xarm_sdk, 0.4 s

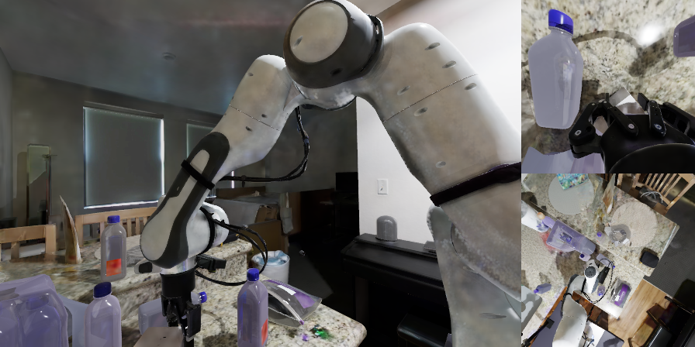R 520 183 23, -4 -1 -100, -100 -8 4, 66. Camera 30 398 406, 71 -71 1, -71 -71 -2
arm.set_servo_cartesian([520.0, 182.7, 22.9, 177.7, -0.1, -85.7])
arm.set_gripper_position(641)

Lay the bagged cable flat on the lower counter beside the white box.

arm.set_servo_cartesian([523.5, 172.2, 41.9, 178.1, 0.1, -85.6])
arm.set_gripper_position(583)
